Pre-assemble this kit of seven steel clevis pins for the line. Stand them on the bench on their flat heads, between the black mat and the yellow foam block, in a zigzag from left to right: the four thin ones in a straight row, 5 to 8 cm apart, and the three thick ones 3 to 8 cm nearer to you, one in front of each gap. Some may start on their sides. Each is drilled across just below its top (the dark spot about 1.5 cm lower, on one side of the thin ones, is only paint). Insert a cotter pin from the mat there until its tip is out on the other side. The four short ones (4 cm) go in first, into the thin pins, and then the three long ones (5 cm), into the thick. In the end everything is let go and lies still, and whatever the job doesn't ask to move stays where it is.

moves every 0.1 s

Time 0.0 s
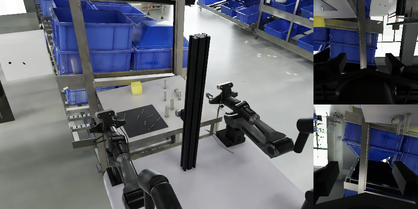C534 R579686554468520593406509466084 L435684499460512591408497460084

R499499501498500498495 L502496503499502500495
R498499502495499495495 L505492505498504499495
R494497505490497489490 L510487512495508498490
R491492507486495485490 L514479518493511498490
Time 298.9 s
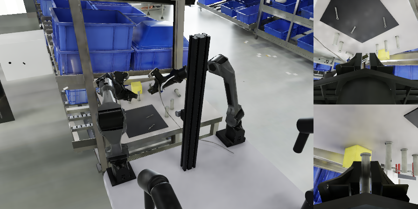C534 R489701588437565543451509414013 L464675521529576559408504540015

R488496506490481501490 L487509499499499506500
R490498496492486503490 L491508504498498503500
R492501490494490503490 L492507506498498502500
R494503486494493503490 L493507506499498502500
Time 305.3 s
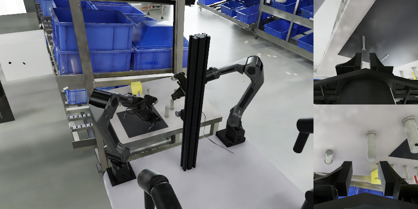C534 R528696557463579549420500439042 L495711522531583547417499556015

R487515497503494503500
R487512497502493501500
R488511498501493499500
R489510498501493499500
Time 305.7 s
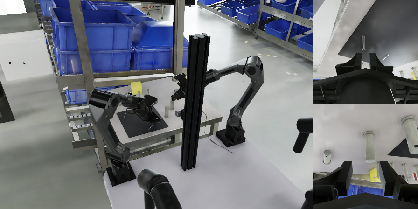C534 R527697557461577550420499439042 L495711522531583547417499556015

R489510498501493498500
R490510498501493498500
R492509498501494498500
R495506499501496499500
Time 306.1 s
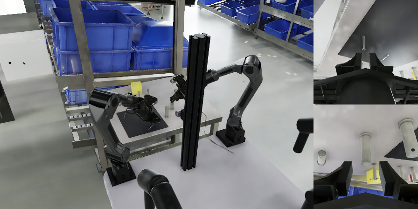C534 R525698556459577549423499436042 L495711522531583547417499556015

R497504500
R499502500
hold
hold
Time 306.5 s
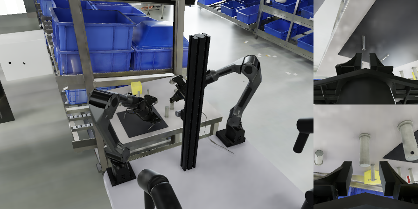C534 R524699556458577548425501434042 L495711522531583547417499556015

hold
R500503502 L500503500
R499506504501502500500 L500505500
R497514508 L500510500
R496520510 L500515499
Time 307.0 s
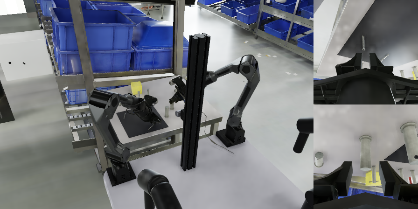C534 R524701557459577549424501435042 L495711522531582548418498557015

R495525508 L500517499
R496526507 L499517499
R497522506500501500500 L499514499
R499518507 L499512499
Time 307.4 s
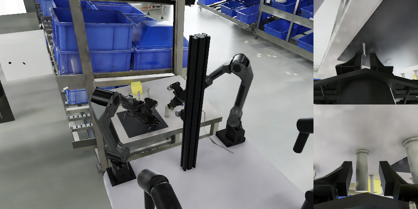C534 R521711558457577547426499433042 L495715522531582548418498557015

R501510507 L499509500
R504505509501504499500 L499507500
R505500509502504499500 L498506499
R506498509502504499500 L498507498
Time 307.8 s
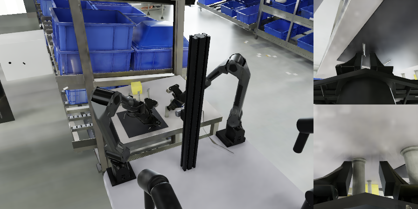C534 R520714557457578545426498432042 L495715522532582548418498557015

R505496509503504499500 L498507498
R506496509503504499500 L498506498
R506496509503505499500 L498506497
R506496509503505499500 L498506497
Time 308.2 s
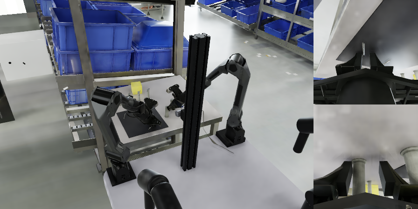C534 R520714558457579545426498433042 L495715523532581549417499556016

R505496509503504499500 L499505497
R503496507503503500500 L499505497
R501496505 L498505496
R500497503 L498505496
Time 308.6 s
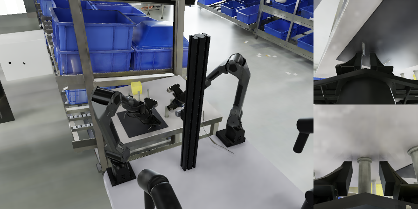C534 R521714559460578548424500435042 L495715523532581549417499556016

R500497502 L499505497
R499498501 L498505496
R499498501 L498505496
R499498500 L499505496
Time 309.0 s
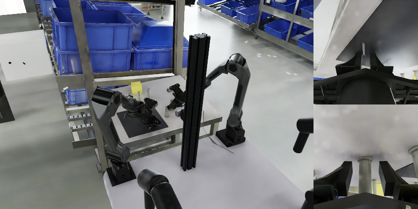C534 R521714559459578548424501435042 L495715523532581549417499556016

L498505496
R500499500500500500460 L498505497498500501495
R500499500500500500460 L499505496498500501495
R500499500500500500474 L498506496498500501493
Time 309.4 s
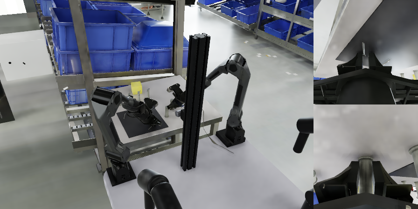C534 R521714559459578548424501435019 L495715523532581549417499555010

R499499500500500500482 L498506496498500501494
R499499500500500500482 L499505496498501501495
R499499500500500500482 L498505496
L498505496
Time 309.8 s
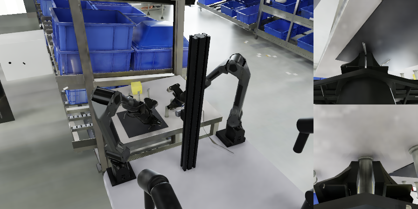C534 R521714559460578548424501435019 L495715523532581549417499556002

L498505496
L499505496
L499504496497500501505
R499498500 L498503496
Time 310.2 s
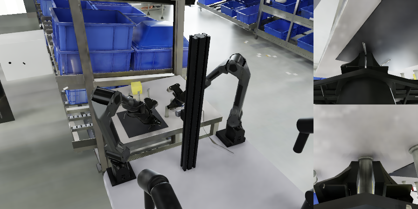C534 R521714560460578548424501435019 L495715523532581549417499556002

R499493501 L498498497
R499489502501500501490 L498494498497499501500
R500480503 L492482506496496499500
R500473504502501501490 L488471513496493498500
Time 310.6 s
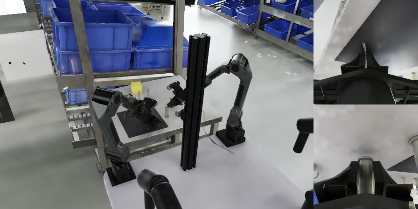C534 R521711560459577549424501435019 L494715523530583546417500555002

R497469500501498501490 L481455524497490494500
R493469495499496501490 L479441533500488491500
R480474483497487505490 L475431534501489489500
R467478474497480510490 L473427531501490487500
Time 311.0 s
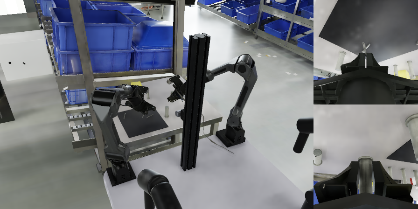C534 R521701559459578548425502434019 L484701533529584546409508541002

R452479467500473518490 L475423524503493486500
R440476463503468525490 L478420520504495485500
R437470462507468530490 L490425520504497485500
R440466460509469532490 L501431521504499484500
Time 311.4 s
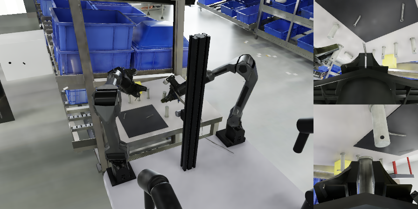C534 R507696550434567534449494414019 L475680542535580549408520534002

R447462466512473534490 L520449528501501482500
R454456472514478537490 L534462534498501481500
R463459482515485537490 L549474538495501480500
R469464489516490536490 L559479538493501480500
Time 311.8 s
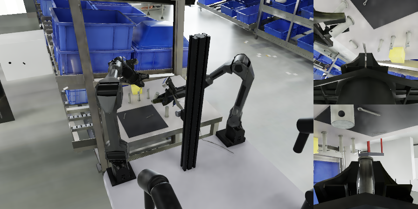C534 R496691543415547524471495405019 L481674554545576546411533533002

R480475500516496531490 L560484529493501481500
R489481507515501528490 L557487521494501483500
R495482509512503523490 L547489508497501486500
R498480510510504520490 L540489499500501489500
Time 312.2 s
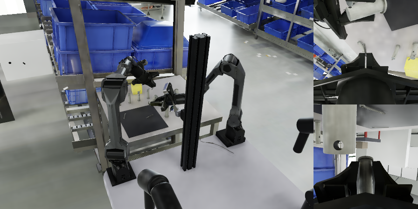C534 R492694543408530526475506403019 L498681563555575536416548527002

R498475507507503518490 L529487494503501491500
R497472504505502517490 L522487490504500492500
R497470503503502516490 L517485490504500493500
R497470502503501516490 L514481491505500494500
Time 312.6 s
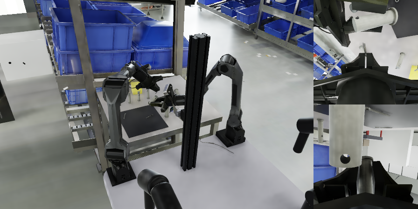C534 R492695544408527528473507404019 L502686562556575535417550525002

R497471502503501516490 L512473493506501494500
R497471502503501515490 L511470494506501494500
R497472502503501514490 L510468495506501494500
R498475501502501513490 L510468494506501494500
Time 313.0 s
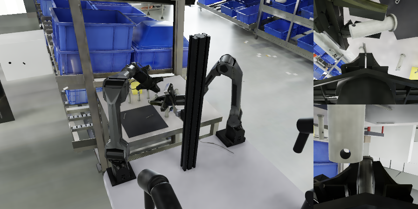C534 R492693544407523529472506404019 L502687562556575535417550525002

R498477500502500511490 L510468494506501494500
R498481500502500509490 L510467494506501494500
R498486499502499507490 L509473496505501495500
R498489499502499505490 L505483497502501497500
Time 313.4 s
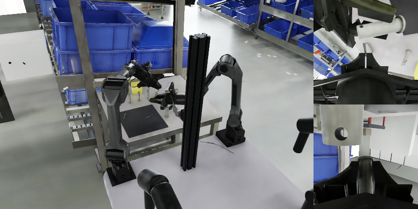C534 R492689545406516530471506404019 L504681560559571538419552528002

R499494500 L503492499
R500498500 L501496500
L501497500
hold
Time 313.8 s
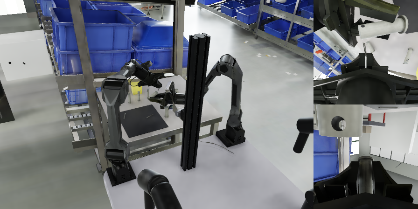C534 R491687545405514530471506404019 L505679560560570538420553529002

hold
hold
hold
hold
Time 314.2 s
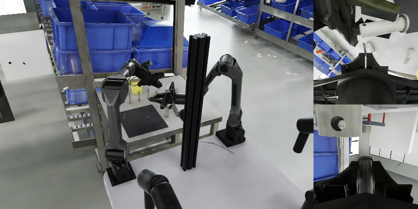C534 R491687544405514529471506404019 L505679560560570538420553528002

R500500502 L499501499501499500500
R501500503 L499501497
R501500504500501500490 L497500494501498501500
R501500504 L496500493502496501500
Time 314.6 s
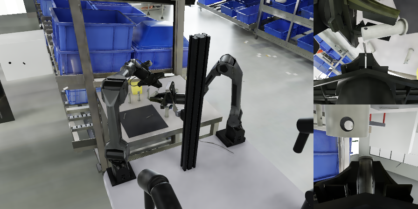C534 R492687545405514529471507404019 L505678559560570538420553528002

R501500503 L496500494502496501500
R501500503499502500490 L496502496502496502500
L496503499501498502500
L496504500
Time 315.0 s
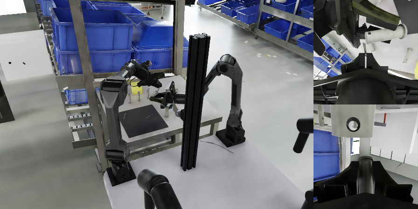C534 R492687546406514530470507405019 L505677557559569541419553527002

L497505501
L497505501
L497505501
L497505501
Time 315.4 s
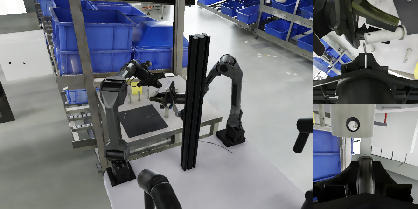C534 R492687546406514531470506405019 L504677557559570541419552527002

L497504502
L497502502
L498502501
L498502501
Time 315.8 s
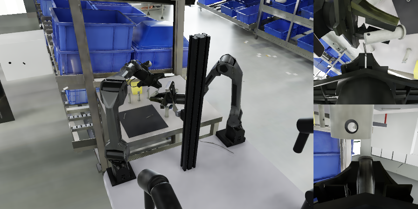C534 R492688546406514531470506405019 L504678557558570542419552527002

L498502501
L498501501
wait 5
L498502501
L497503501
L498502501
L499502501
L499502501
L499502500
L499502500
L499502501
hold
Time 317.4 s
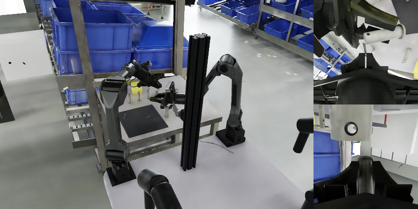C534 R492688546406515531470506405019 L504678557558570542419551528002

hold
hold
L499502501
L498502501
L498502501
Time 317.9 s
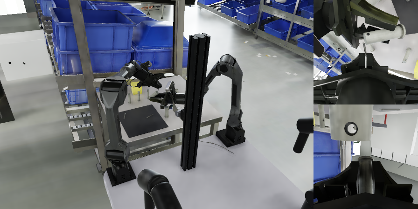C534 R492688546406515531470506405019 L504678557559570542419552527002

L498502501
L498502501
L499501501
L499501500
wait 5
R501499504
R503499509501502500490
R503499509
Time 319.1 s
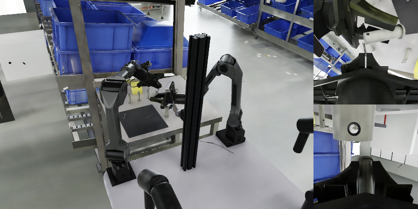C534 R492688546406515530470507405019 L504678557559569542419552527002

R502499508
R502499507
R502499506
R502499506
R502499506 L500502499
R502499505 L500502499
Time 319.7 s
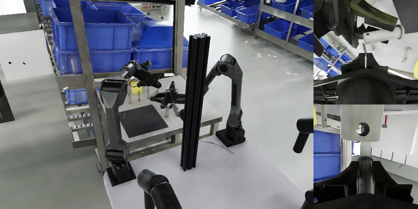C534 R492688547406515531470507405019 L504678558559569543419552527002

R501499504 L500502498
R501499503 L500502498
R500499502 L500502498
L500502498
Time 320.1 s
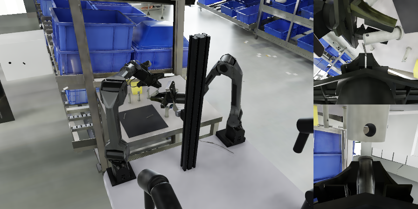C534 R493688548406515532469507405019 L504677558558569543419552527003

L500502498
L500502498
L500502498
L499502499
L500502499
L500502499
L500502499
L500502499
L500502499
L500502499
L500502499
L500502499
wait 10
L501501499
L502500498499502501500
L504499498497504501500
L506498497496506502500
L507498498496506502500
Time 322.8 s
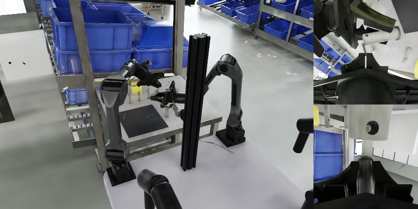C534 R493688548407515533468507406019 L504678558558571540419551528003

L508497498496505501500
L508497501497504500500
L508497503498503500500
L507498504
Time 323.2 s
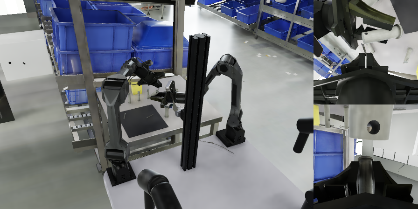C534 R493688548407514533468507406019 L505678559558572536419551529003

L505498503
L504498501
R501504499 L506495498
R501508499499500497490 L511488496501502496500
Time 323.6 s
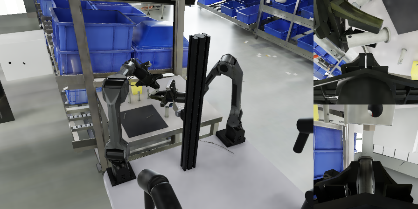C534 R492686548406511533468507406019 L502682562556575536417548528003

R501508499499500497490 L513486495501502496500
R501508500499500497490 L513486495501501496500
R501508499499500497490 L514486495501501496500
R501507499 L514486495501501496500
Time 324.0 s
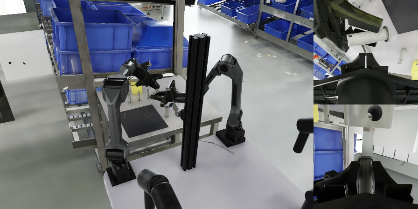C534 R493686548406513533468507406019 L502682561556575536417548529003

R501506500 L513487495501501496500
R501504499 L509488496501501496500
R501504499 L505490498
R501503499 L503493499
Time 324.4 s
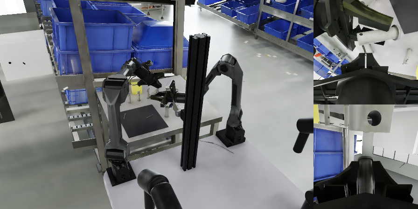C534 R493687548407513533468507406019 L504679561559573536419551529003

R500503499 L501496499
R500502499 L501498499
hold
hold
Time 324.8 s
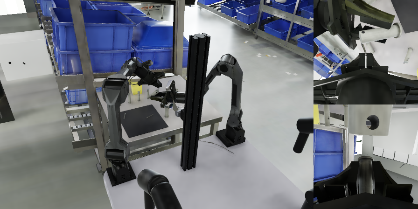C534 R493687548407514533468507406019 L505679560559572536419551530003

hold
hold
hold
L501499500
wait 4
R501500505500501500490
R503500509500502500490
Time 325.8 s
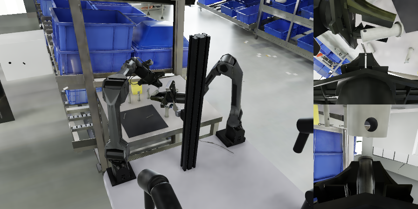C534 R493688548407514533468507406019 L505678560559572536420551530003

R503500509
R502499507
R502499505
R502499505
R502499505
R502499505
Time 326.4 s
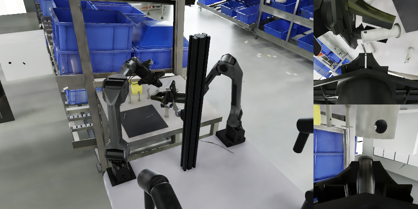C534 R493688549407514533467507406019 L505678560559572536420551530003

R502499505
R501499504
R501499504
R501499503
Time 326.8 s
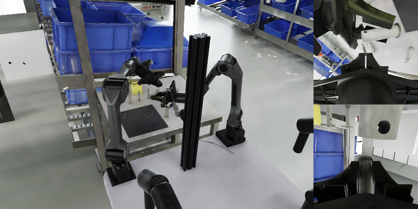C534 R493688550407514534467507406019 L505678561559572536420551530003

R501499503
hold
R498498497
R498498497
R498498497
R498499497
R498498497
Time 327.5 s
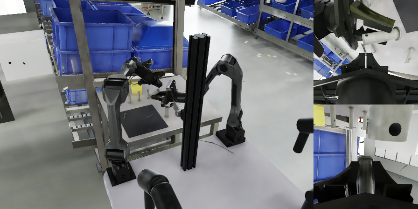C534 R494688551407515535466507406019 L505678560559572536420551530003

R499499498
R499499498
hold
hold
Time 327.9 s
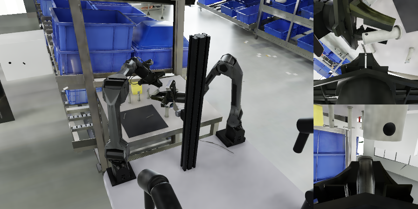C534 R494688550407515534466507406019 L505678560559572536420551530003

hold
hold
L500502500
L500503500
L500503500
L500503500
L500502500
hold
L500502500
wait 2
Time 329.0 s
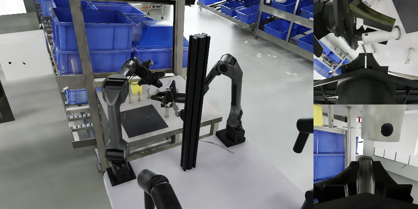C534 R493688550407515534467507406019 L505678560559572536420551530003

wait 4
R501499503
R502499504500501500490
R502499504
R501499504
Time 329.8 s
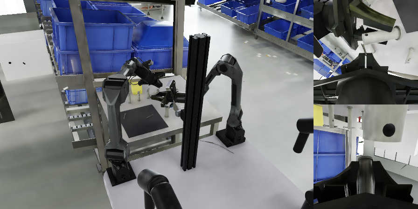C534 R494688550407515534466507406019 L506678560559572536420551530003

R501499503
R501499503
R501499503
R501499503
R501499502
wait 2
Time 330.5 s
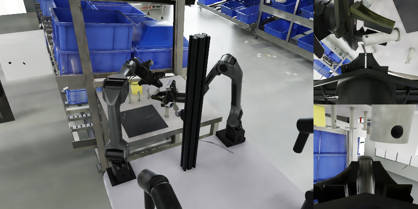C534 R494688551408515535465507406019 L506678560560572536420552530003

hold
hold
R500499500
R501499502500501501490
R501499501
R500499501
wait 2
R501499502
R501499503
R501499503
R501499502
R501499502
R501499502
R501499502
R501499502
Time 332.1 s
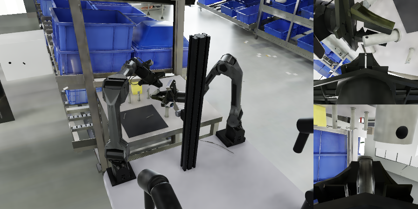C534 R494688552408515535465507407019 L506678560560572536420552530003

hold
hold
hold
hold
